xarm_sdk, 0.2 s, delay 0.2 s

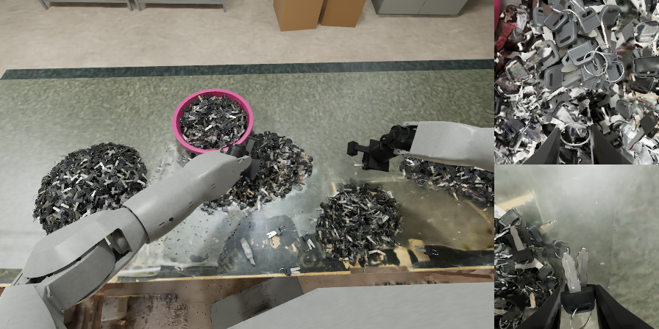R 406 -511 115, 14 1 -99, 82 -57 11, 28. L 547 -110 88, 21 -26 -94, -69 -72 4, 25. Base. Head -20 63. Camera 179 33 897, 43 -16 -89, -35 -94 0
right.set_servo_cartesian([406.0, -511.4, 115.1, 173.9, -5.2, 55.8])
right.set_gripper_position(265)
left.set_servo_cartesian([547.4, -109.8, 87.7, 177.3, -19.0, -42.8])
left.set_gripper_position(237)
base.move(0.0, 0.0, 0.0)
head.move(-20.3, 63.2)

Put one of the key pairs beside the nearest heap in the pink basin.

right.set_servo_cartesian([440.6, -478.8, 119.4, 172.6, -7.3, 52.0])
right.set_gripper_position(118)
left.set_servo_cartesian([576.0, -154.3, 78.5, 179.2, -16.0, -43.5])
left.set_gripper_position(91)
